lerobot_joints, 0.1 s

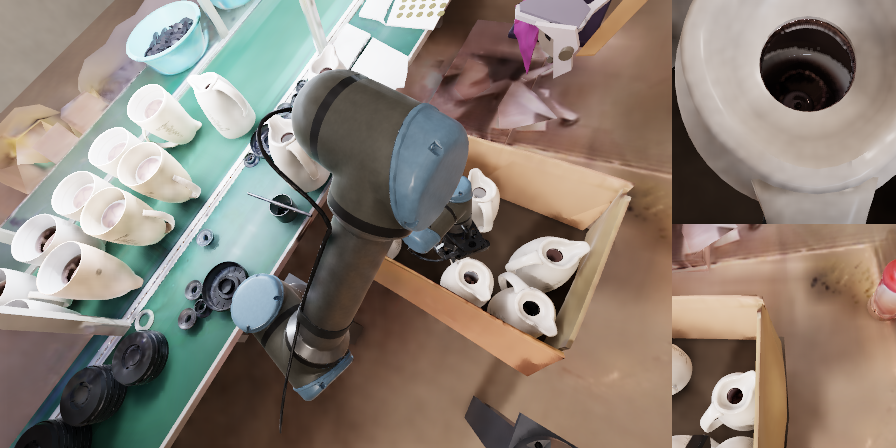R joints -74 -54 -111 -77 84 16, 377 -363 434, 49 2 -87, -2 -100 -3, 88. L joints -103 -133 -125 -18 77 118, 382 11 -164, -18 -21 -96, -76 65 0, 27. Camera 79 -7 764, 22 41 -89, 50 -83 -25
{"right_j1.pos": -73.9, "right_j2.pos": -54.5, "right_j3.pos": -110.5, "right_j4.pos": -77.2, "right_j5.pos": 84.2, "right_j6.pos": 15.6, "right_grip.pos": 100, "left_j1.pos": -103.1, "left_j2.pos": -132.8, "left_j3.pos": -125.4, "left_j4.pos": -18.1, "left_j5.pos": 76.6, "left_j6.pos": 117.7, "left_grip.pos": 31}

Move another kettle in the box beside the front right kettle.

{"right_j1.pos": -73.9, "right_j2.pos": -54.5, "right_j3.pos": -110.5, "right_j4.pos": -77.2, "right_j5.pos": 84.2, "right_j6.pos": 15.6, "right_grip.pos": 100, "left_j1.pos": -103.1, "left_j2.pos": -133.1, "left_j3.pos": -125.3, "left_j4.pos": -17.7, "left_j5.pos": 76.6, "left_j6.pos": 117.6, "left_grip.pos": 0}
